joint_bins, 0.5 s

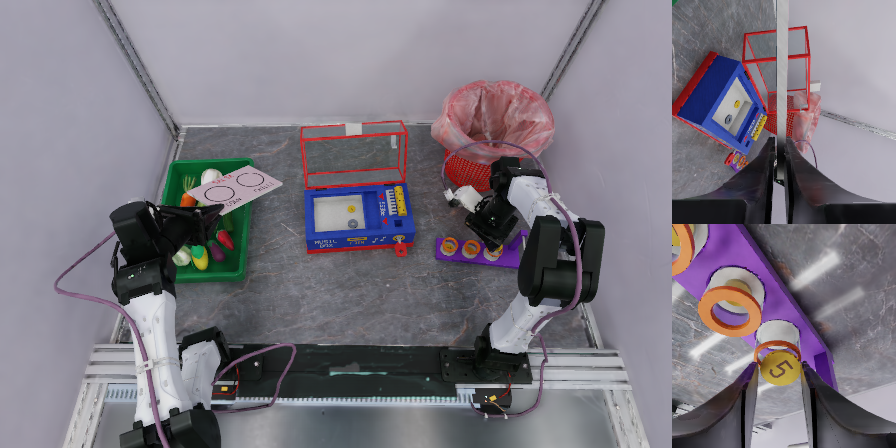R joints -6 100 69 -57 -2 -58, 291 -360 61, 3 4 -100, 79 -62 -1, 31. L joints 21 43 47 -33 30 -74, 263 279 268, 88 -22 -42, 40 -11 91, 6. Camera -159 7 949, 49 3 -87, 1 -100 -3

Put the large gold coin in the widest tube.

128 128 128 128 128 128 78 128 128 128 128 128 128 0
